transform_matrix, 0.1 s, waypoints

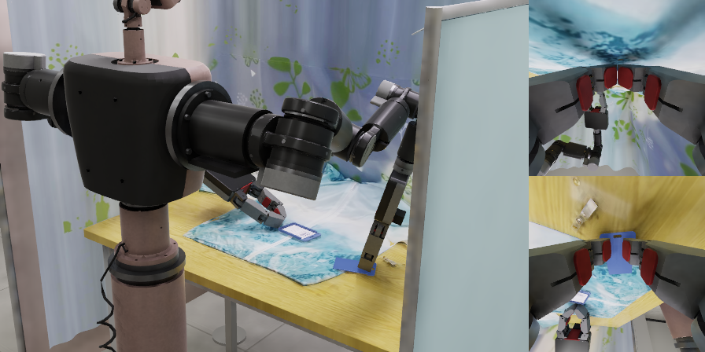R 465 -273 14, -8 26 -96, -95 -31 -1, 27. L 535 37 19, 15 -85 -50, 98 18 -1, 3. Camera -843 -989 752, 74 59 -33, 62 -78 0
right matrix: 0.302 -0.950 -0.080 0.465 -0.913 -0.313 0.261 -0.273 -0.273 -0.006 -0.962 0.014; gripper: 0.027
left matrix: -0.094 0.984 0.153 0.535 0.487 0.179 -0.855 0.037 -0.868 -0.006 -0.496 0.019; gripper: 0.003

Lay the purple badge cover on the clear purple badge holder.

right matrix: 0.307 -0.948 -0.082 0.464 -0.912 -0.318 0.261 -0.275 -0.274 -0.005 -0.962 0.014
left matrix: -0.093 0.983 0.157 0.535 0.492 0.182 -0.851 0.037 -0.866 -0.002 -0.500 0.019
